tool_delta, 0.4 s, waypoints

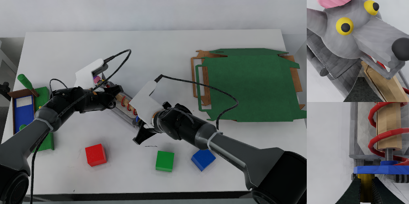R -38 777 287, -40 87 30, 62 1 79, 13. L -142 773 361, 29 88 38, 86 -41 30, 0. Camera 850, -1 91 42, 100 1 0

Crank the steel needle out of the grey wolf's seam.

R490524505499501499487 L482485511505492499500
